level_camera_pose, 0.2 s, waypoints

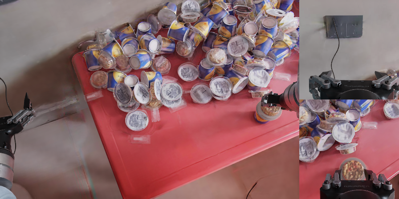R 372 797 394, 7 94 34, 98 -1 -18, 53. L -361 645 346, -21 24 95, 98 3 21, 104. Camera 887, 0 89 46, 100 0 0
R593699349507594534598499482053 L410661337479524595598503521104

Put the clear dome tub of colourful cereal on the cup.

R593699349507594534598500482041
